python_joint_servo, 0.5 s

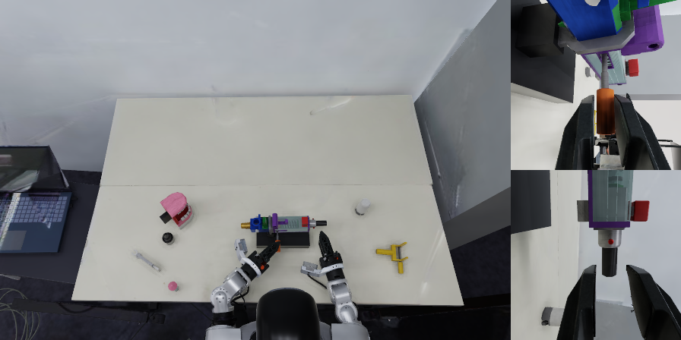R joints 16 -18 12 -26 -80 2 0, 288 -136 108, 98 21 -3, 1 9 100, 23. L joints 2 1 5 -24 -95 52 23, 266 1 99, 69 -72 -13, 0 -18 98, 14. Camera -9 57 1138, 45 0 -89, -2 -100 -1
right.servo_j([0.274, -0.312, 0.202, -0.460, -1.395, 0.035, 0.001])
right.gripper.move(0.023)
left.servo_j([0.027, 0.014, 0.083, -0.415, -1.650, 0.913, 0.393])
left.gripper.move(0.014)

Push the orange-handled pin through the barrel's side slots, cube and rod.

left.servo_j([-0.057, -0.006, 0.128, -0.337, -1.628, 0.945, 0.391])
left.gripper.move(0.000)
